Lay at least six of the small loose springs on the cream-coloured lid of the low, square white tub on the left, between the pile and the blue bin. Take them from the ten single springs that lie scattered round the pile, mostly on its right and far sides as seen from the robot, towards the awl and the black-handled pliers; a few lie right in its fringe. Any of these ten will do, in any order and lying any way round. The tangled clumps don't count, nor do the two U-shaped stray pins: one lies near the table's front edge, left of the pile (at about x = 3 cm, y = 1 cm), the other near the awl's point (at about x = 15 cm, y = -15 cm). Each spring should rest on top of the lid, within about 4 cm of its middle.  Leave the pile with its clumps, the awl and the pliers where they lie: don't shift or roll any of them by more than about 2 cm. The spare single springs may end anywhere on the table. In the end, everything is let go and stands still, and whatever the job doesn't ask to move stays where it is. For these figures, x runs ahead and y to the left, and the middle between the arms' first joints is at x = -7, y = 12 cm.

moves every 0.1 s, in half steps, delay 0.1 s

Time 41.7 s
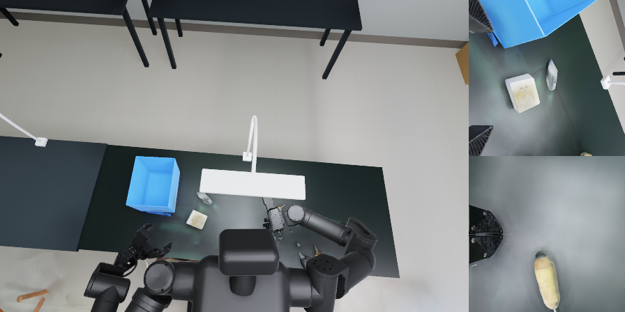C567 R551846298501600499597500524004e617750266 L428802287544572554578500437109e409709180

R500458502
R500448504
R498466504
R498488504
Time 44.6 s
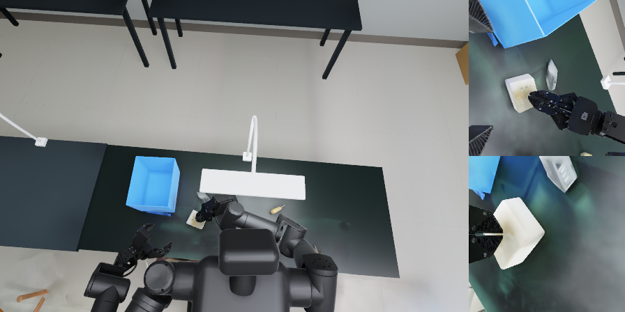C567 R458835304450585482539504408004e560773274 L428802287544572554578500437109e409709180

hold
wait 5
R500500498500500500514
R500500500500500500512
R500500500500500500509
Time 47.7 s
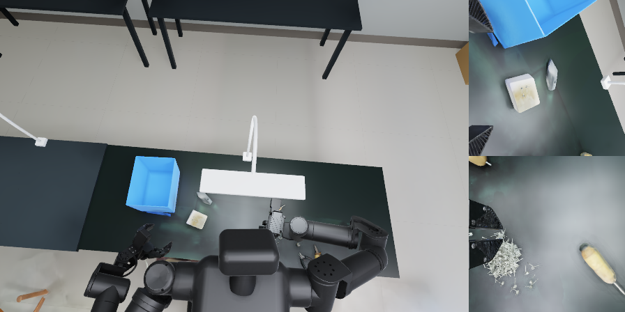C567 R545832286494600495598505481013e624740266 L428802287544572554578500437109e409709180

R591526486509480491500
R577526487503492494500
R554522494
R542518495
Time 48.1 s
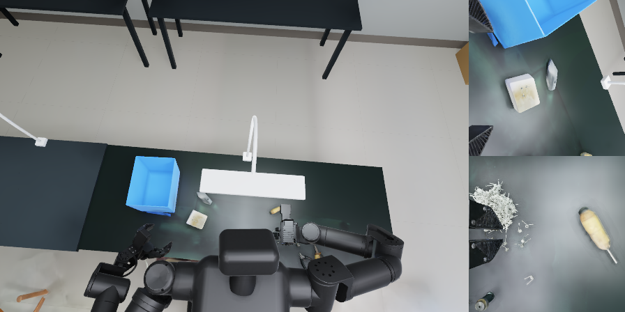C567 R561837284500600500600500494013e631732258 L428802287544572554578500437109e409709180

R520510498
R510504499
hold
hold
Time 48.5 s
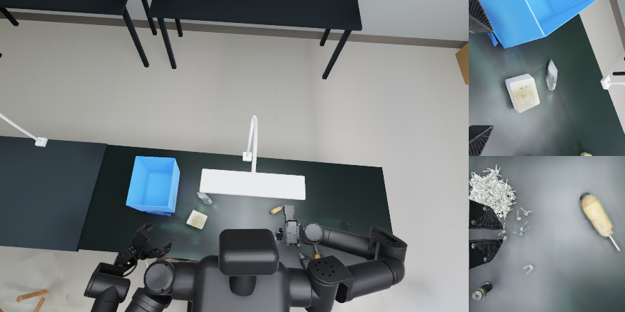C567 R565838283500600500600500494013e632731256 L428802287544572554578500437109e409709180

hold
R504506500
R504512500
R502516500
R500512500
R500512500
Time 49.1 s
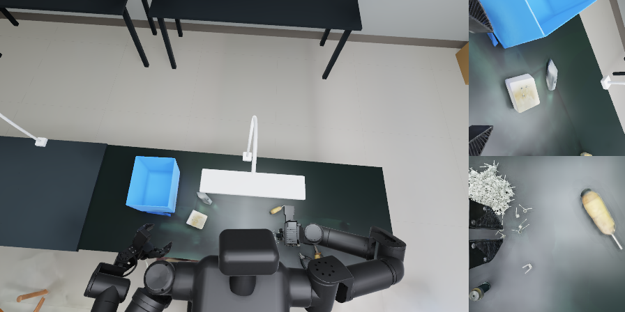C567 R566841283500600500600500494013e631732257 L428802287544572554578500437109e409709180

R500514502
R500514500
R500514500
R500516500
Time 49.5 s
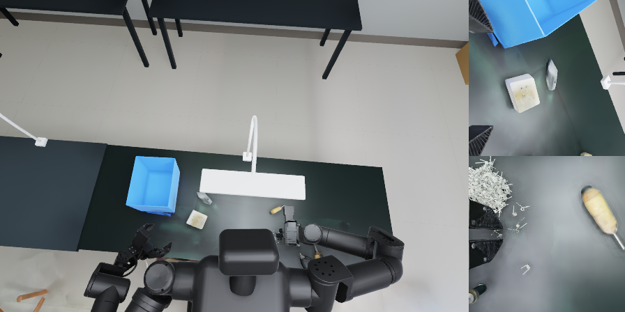C567 R566843283500600500600500494013e631733257 L428802287544572554578500437109e409709180

R498510500
R498508500
R498508500
R500506500
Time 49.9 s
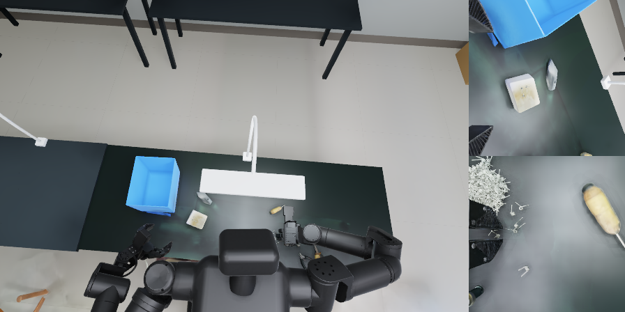C567 R566845283501600500600500494013e630734257 L428802287544572554578500437109e409709180

hold
hold
hold
R500500500500500500486
R500500500500500500486
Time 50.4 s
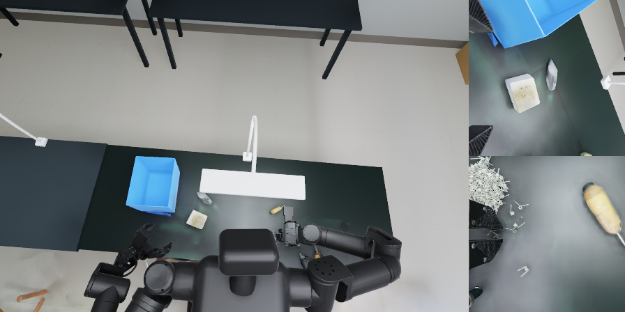C567 R566846283500600500600500494011e630734258 L428802287544572554578500437109e409709180

R500500500500500500492
hold
hold
hold
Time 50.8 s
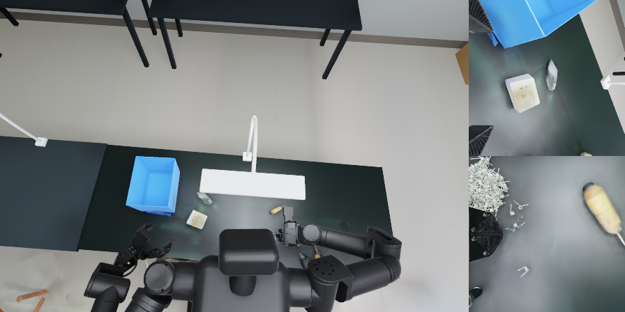C567 R566846283500600500600500494000e630734257 L428802287544572554578500437109e409709180

R500488500
R500474500
R500446500
R500426502
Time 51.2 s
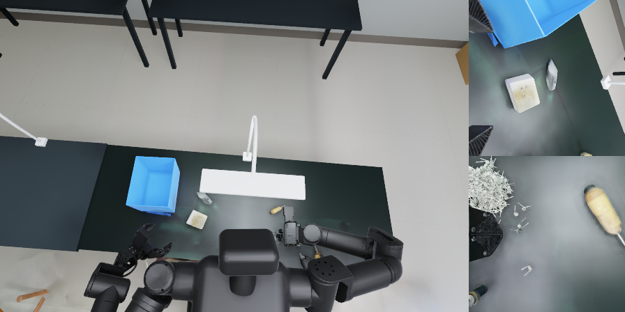C567 R566842282500600499600500494001e631732257 L428802287544572554578500437109e409709180

R498450504
R501482506
R502496502
R502498502
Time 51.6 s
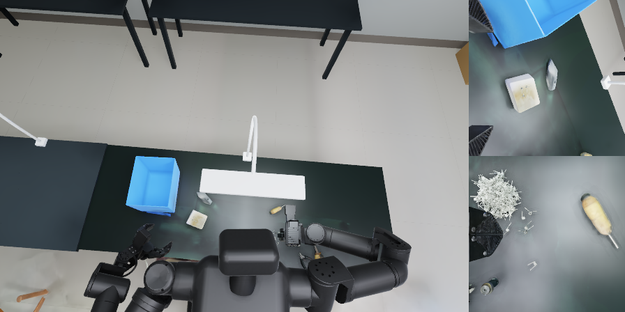C567 R565835283500600500600500494001e633729255 L428802287544572554578500437109e409709180

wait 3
R486486504
R470476505
R431470514503482510500
R406466519506464517500
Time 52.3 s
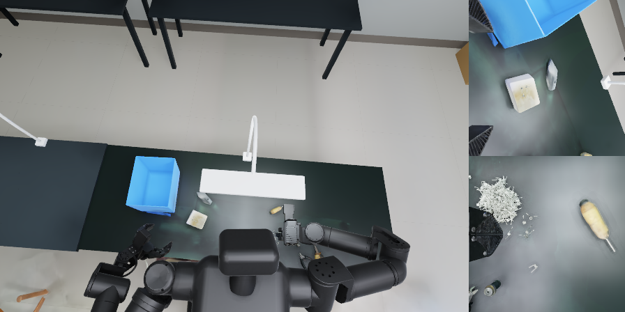C567 R562832283500600500600500496001e632730258 L428802287544572554578500437109e409709180

R386470525506456521500
R377478530508452521500
R371488535508452521500
R371492537508452521500e434550570
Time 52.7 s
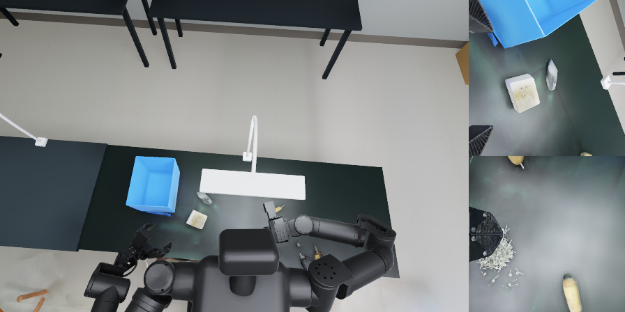C567 R539827287486599502595513527001e624736269 L428802287544572554578500437109e409709180

R373496537508452521500e427548567
R371496533508454521500
R373496533508452521500
R373494537508452521500
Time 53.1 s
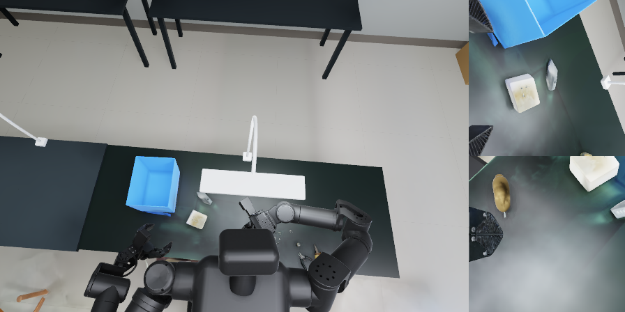C567 R514826293470596500577524559001e610743283 L428802287544572554578500437109e409709180

R376494538508452519500
R373494535508454519500
R373496535508454519500e396512544
R375500532508452519500e395510536
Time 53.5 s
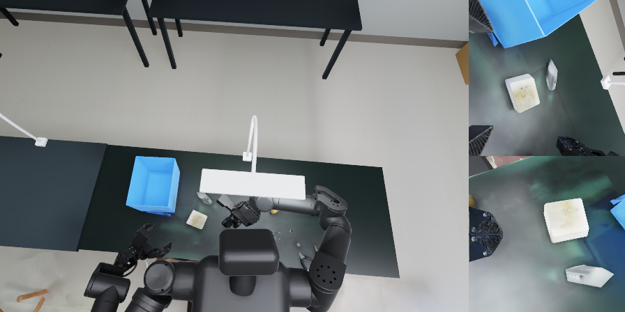C567 R489825300458590493548529583001e591744296 L428802287544572554578500437109e409709180

R380510524506456519500
R389520519506458517500
R417532512505474509500
R437538509502490504500
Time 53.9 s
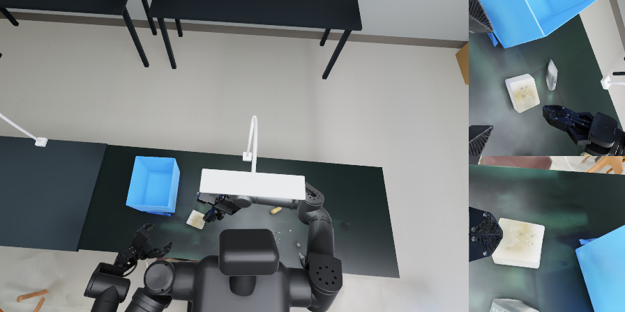C567 R466828305450585483517529594001e572745301 L428802287544572554578500437109e409709180

R460536501
R473530495
R489518495e485516490
R495508494e493512493
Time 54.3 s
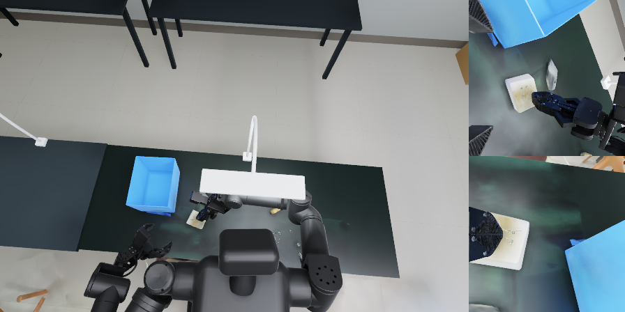C567 R458834307450585482514528595001e563746301 L428802287544572554578500437109e409709180

R497500494
hold
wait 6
R500500500500500500514
R500500500500500500514
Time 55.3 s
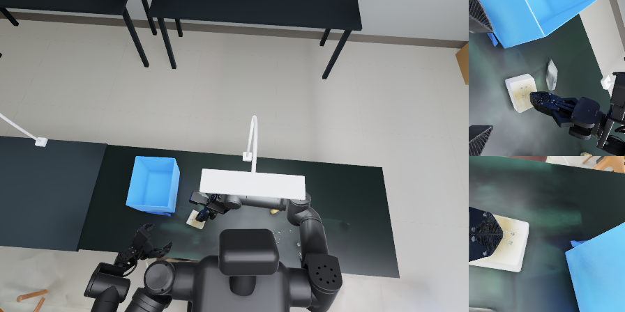C567 R458834306449584482514529595001e563747301 L428802287544572554578500437109e409709180

R500500500500500500511
hold
hold
hold
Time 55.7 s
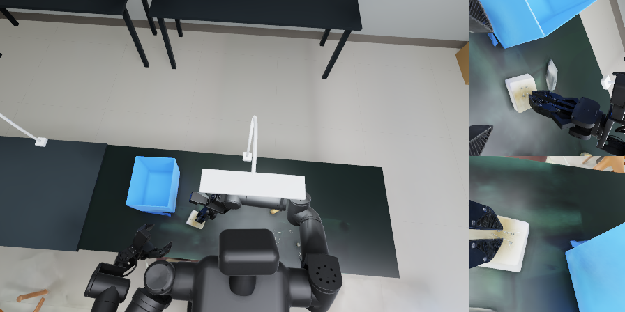C567 R458834306449584482514529595013e564747301 L428802287544572554578500437109e409709180

hold
R512484501
R526470501
R567460504503504492500
R599460501506506485500
R620472492506506483500
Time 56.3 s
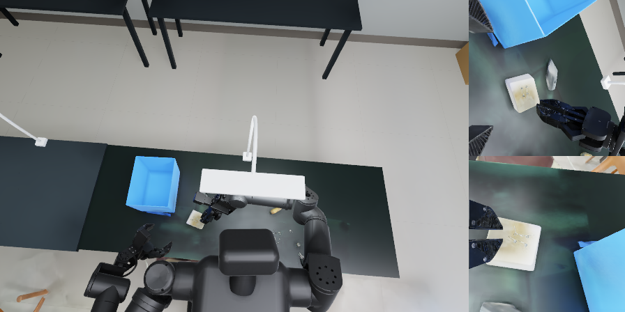C567 R467829305453587483517528595013e570746301 L428802287544572554578500437109e409709180

R631488487506508481500e586506476
R637502482505508477500e583508468
R632506475504508479500
R632510477506508479500
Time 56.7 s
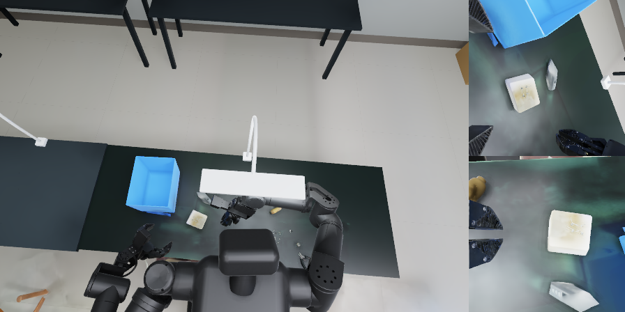C567 R493827301465593489525521594013e587745297 L428802287544572554578500437109e409709180

R636512476506508479500
R636512474506508479500
R638512474505508477500
R638514474503508477500e572464464
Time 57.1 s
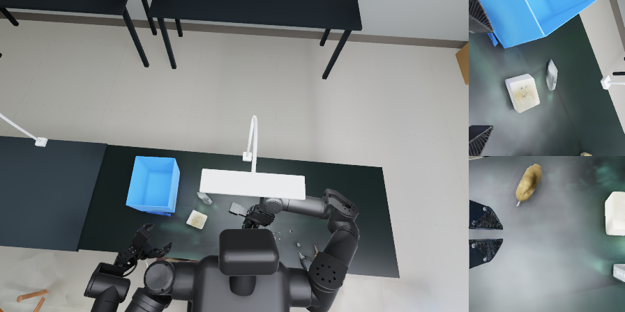C567 R520829297479598495533512594013e602742290 L428802287544572554578500437109e409709180

R638516474503508477500e570462462
R635522483505508477500
R627528481506508479500
R605530484502506486500
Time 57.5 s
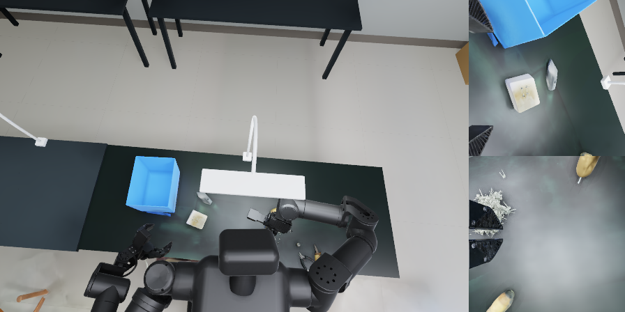C567 R547832293494600499540503592013e615737282 L428802287544572554578500437109e409709180

R587530482499504490500
R559524489
R539520489
R517510494e511484493
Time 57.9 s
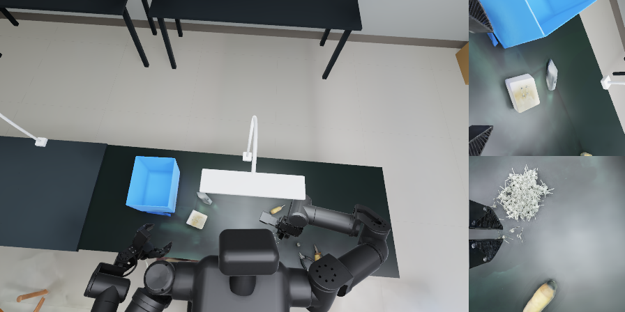C567 R562838291500600500542500591013e622734274 L428802287544572554578500437109e409709180

R507502495e506486501
hold
hold
hold
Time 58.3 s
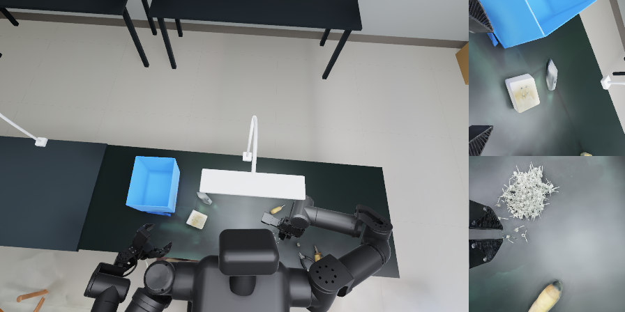C567 R564839290501600499542500591013e623733274 L428802287544572554578500437109e409709180

hold
R500506500
R500512500
R502516500
R500514498
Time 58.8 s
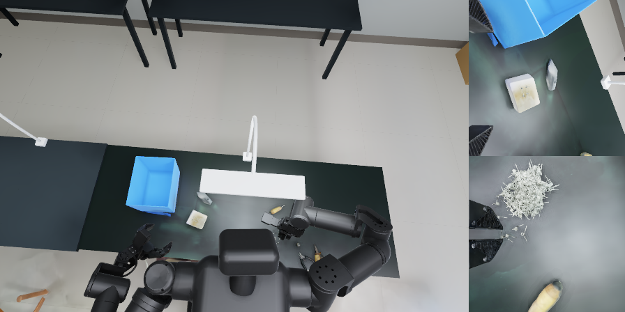C567 R564840291500600500542500591013e623733274 L428802287544572554578500437109e409709180

R500514498
R500516498
R500516498
R500516498
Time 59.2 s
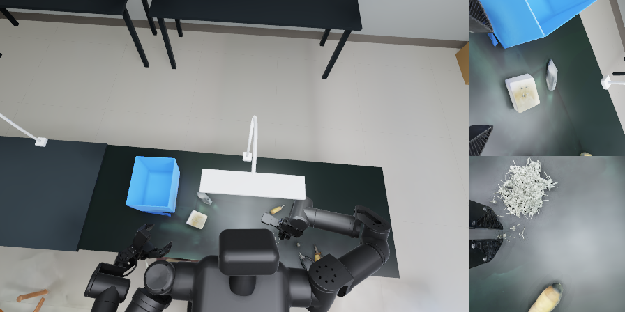C567 R564842291500600500542500591013e623734274 L428802287544572554578500437109e409709180

R500516498e499496506
R500510496e499494506
R502508500
R500508504
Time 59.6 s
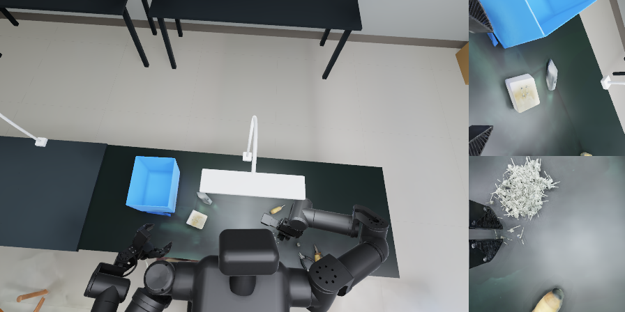C567 R564845290500600499542501591013e622734275 L428802287544572554578500437109e409709180

R500506502
hold
hold
hold
R500502500502498500487
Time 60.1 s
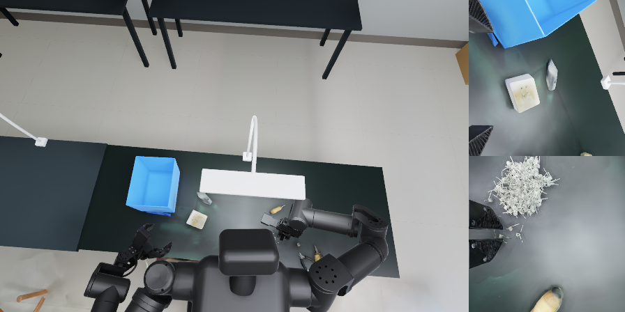C567 R564846291500600500542500591013e622734275 L428802287544572554578500437109e409709180

R500502500502498500487
R500500498500500502492
hold
hold
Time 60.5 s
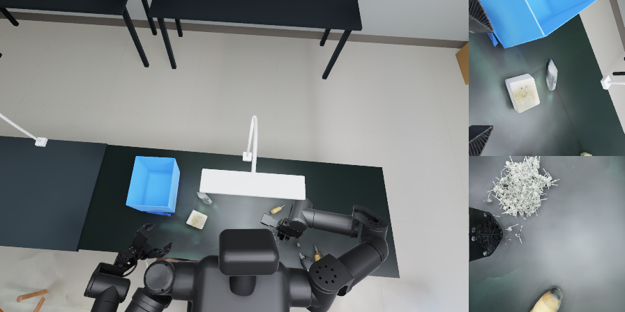C567 R564846291500600500542500591000e622734275 L428802287544572554578500437109e409709180

hold
R500486500
R500474500
R502448504
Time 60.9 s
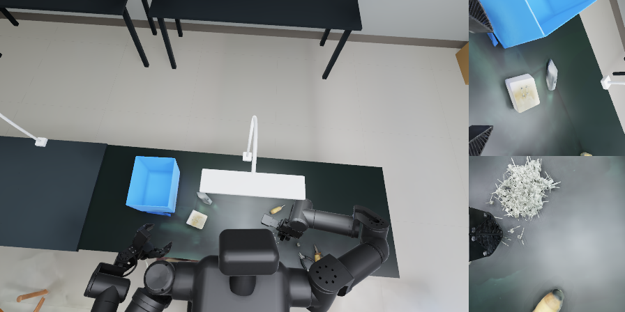C567 R564844290500600500542500591000e623733274 L428802287544572554578500437109e409709180

R505428506
R501450510
R499482512
hold
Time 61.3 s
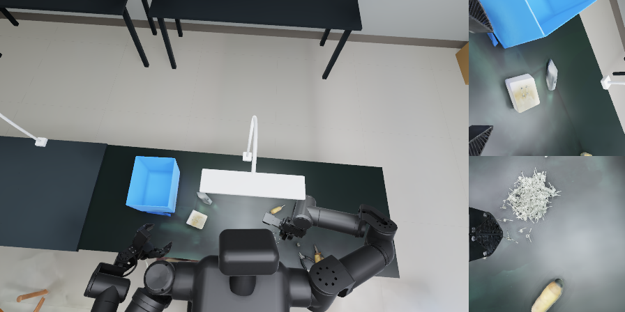C567 R564835290500600500542500591000e625729274 L428802287544572554578500437109e409709180

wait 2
R484488504
R468476504
R427468516497500508500
R400466522494502515500
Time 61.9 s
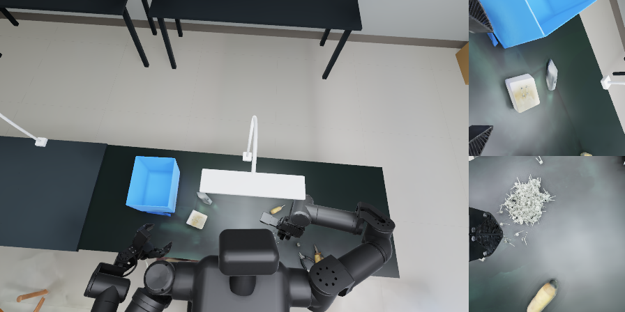C567 R559831290499600499542502591000e622730277 L428802287544572554578500437109e409709180

R377472532496504519500
R369480533494504521500
R365488532494504521500
R365494532494504521500
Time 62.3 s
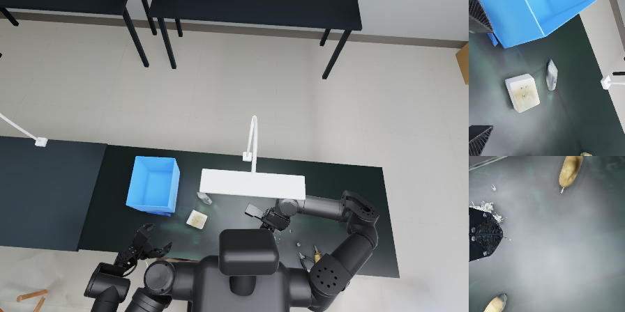C567 R535826295486599494543512589000e612733288 L428802287544572554578500437109e409709180

R364496530492504521500
R364496528490504521500
R364496528492504521500
R364496528492504521500e418538521
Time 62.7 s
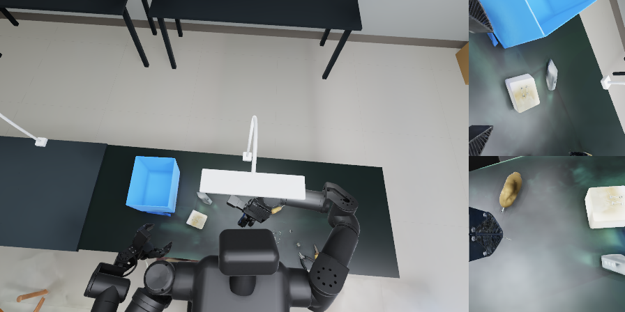C567 R504825301469594489543524587000e595739297 L428802287544572554578500437109e409709180

R364498526490504521500e415542514
R362500524490504521500
R368510521492504521500
R375520518492504519500
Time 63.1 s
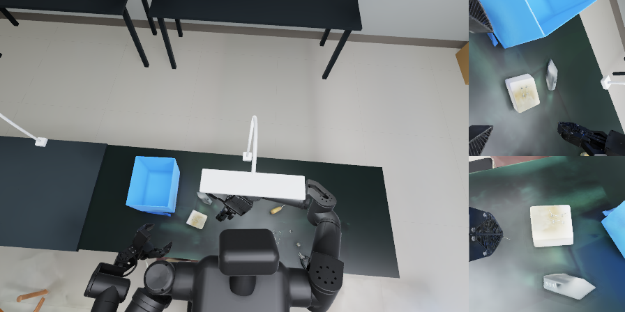C567 R481825306457589485541534585000e580744300 L428802287544572554578500437109e409709180

R402534509493504513500
R424540505497502506500
R454538499
R470532497
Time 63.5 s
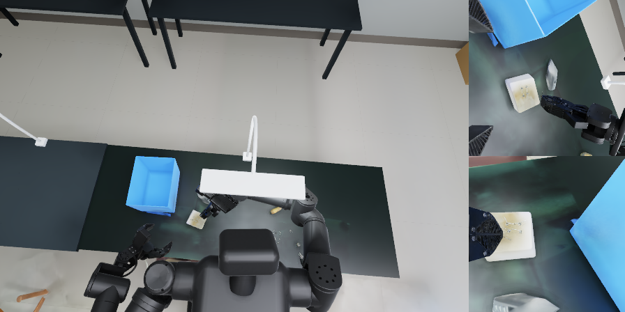C567 R461832309449584483539540583000e566748300 L428802287544572554578500437109e409709180

R488520497
R496508496
hold
hold
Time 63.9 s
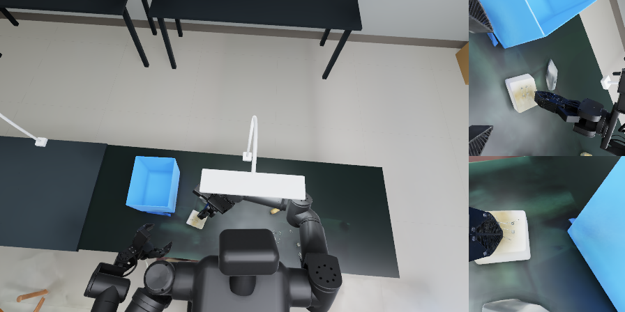C567 R460834309450585483539540583000e563749300 L428802287544572554578500437109e409709180

R498502498500500500515
R498502498500500500515
R500500498500500500512
R500500500500500500505
hold
